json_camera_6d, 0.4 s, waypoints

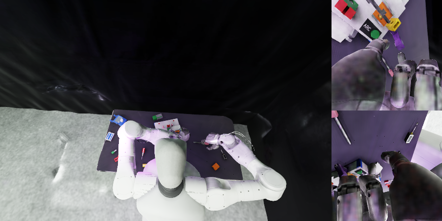R 312 277 1202, -17 61 77, 58 70 -42, 21, tips -38 -80 198, -34 -106 195, -18 -75 99, 1 -78 91, 19 -87 80. L 145 192 1268, -3 -16 99, 95 -31 -2, 31, tips -44 76 197, -42 115 198, -17 75 101, 3 76 93, 21 82 84. Camera 1324, 2 -53 -85
{"right": {"position": [0.312, 0.277, 1.202], "rotation": [0.798, -0.374, 0.472, 0.577, 0.700, -0.422], "gripper": 0.021, "thumb": [-0.038, -0.080, 0.198], "index": [-0.034, -0.106, 0.195], "middle": [-0.018, -0.075, 0.099], "ring": [0.001, -0.078, 0.091], "little": [0.019, -0.087, 0.080]}, "left": {"position": [0.145, 0.192, 1.268], "rotation": [-0.306, -0.938, -0.160, 0.951, -0.307, -0.019], "gripper": 0.031, "thumb": [-0.044, 0.076, 0.197], "index": [-0.042, 0.115, 0.198], "middle": [-0.017, 0.075, 0.101], "ring": [0.003, 0.076, 0.093], "little": [0.021, 0.082, 0.084]}}

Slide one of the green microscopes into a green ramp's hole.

{"right": {"position": [0.312, 0.276, 1.202], "rotation": [0.799, -0.373, 0.472, 0.576, 0.700, -0.422], "gripper": 0.023, "thumb": [-0.038, -0.080, 0.197], "index": [-0.034, -0.106, 0.195], "middle": [-0.018, -0.075, 0.099], "ring": [0.001, -0.078, 0.091], "little": [0.019, -0.087, 0.080]}, "left": {"position": [0.083, 0.169, 1.207], "rotation": [-0.529, -0.813, 0.245, 0.843, -0.537, 0.039], "gripper": 0.034, "thumb": [-0.044, 0.077, 0.197], "index": [-0.042, 0.114, 0.197], "middle": [-0.017, 0.075, 0.101], "ring": [0.003, 0.076, 0.093], "little": [0.021, 0.082, 0.084]}}
